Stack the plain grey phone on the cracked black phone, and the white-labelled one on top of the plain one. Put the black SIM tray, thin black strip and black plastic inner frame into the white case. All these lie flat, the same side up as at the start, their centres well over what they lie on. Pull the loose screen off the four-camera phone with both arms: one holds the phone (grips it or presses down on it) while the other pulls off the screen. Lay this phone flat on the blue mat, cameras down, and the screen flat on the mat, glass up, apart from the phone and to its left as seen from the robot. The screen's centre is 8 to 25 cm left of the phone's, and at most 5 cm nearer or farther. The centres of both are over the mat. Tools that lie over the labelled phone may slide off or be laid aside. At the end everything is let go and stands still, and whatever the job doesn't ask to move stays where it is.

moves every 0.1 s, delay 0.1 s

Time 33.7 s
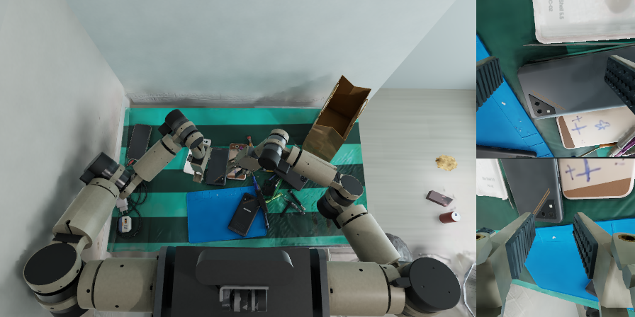C572 R497787322453588488587543476031e584725295 L471794329499600500528501596077e417729300

Re498504498
hold
hold
hold
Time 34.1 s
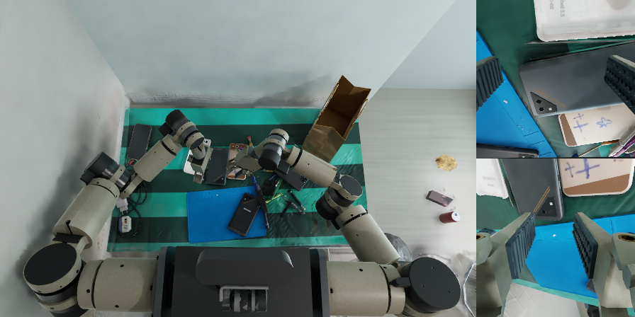C572 R497787322454588488587543475031e584726294 L471794329499600500529501596077e417728300

hold
hold
hold
hold
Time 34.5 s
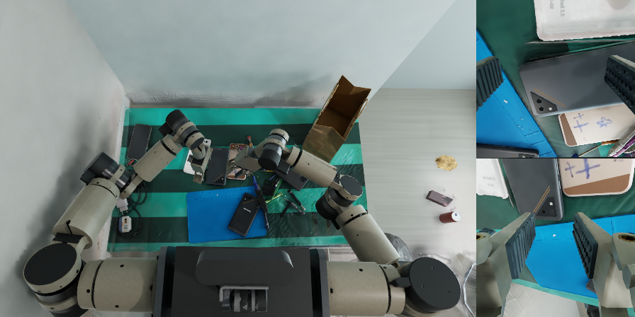C572 R497787322454588488587543475031e584726294 L471794329499600500529501596077e417728300

hold
R500501498e501501500
R503502491498500500500e504505499
R507504483497499499500e508511498
R509506476496499499500e511515497
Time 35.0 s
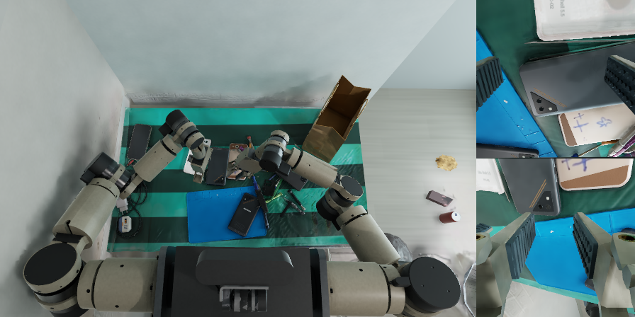C572 R498787319454588486587542475031e585728294 L471794329499600500529501596077e417728300

R512507470495500499500e515519495
R517507466495500498500e518522493
R520506464496500498500e519524491
R521505463497501498500e521525489
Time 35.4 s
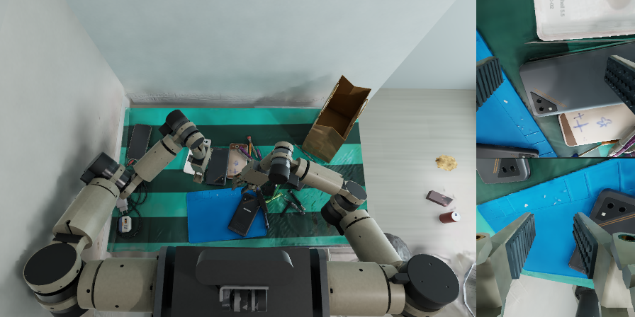C572 R503790305456588480589538473031e592736291 L471794329499600500529501596077e417728300

R523504464497502498500e521524488
R525503466497502499500e521524486
R525502468498502499500e521522485
R523501471499503499500e519519485
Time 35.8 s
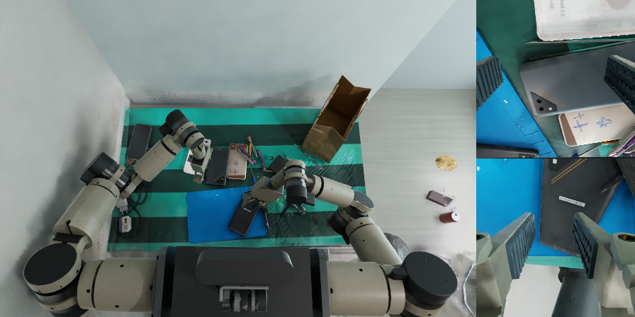C572 R513792290458588477589535470031e601746286 L471794329499600500529501596077e417728300

R521500476499504499500e516517486
R518499480499503499500e513514487
R513499485e510510490
R508500492500502500500e507506494
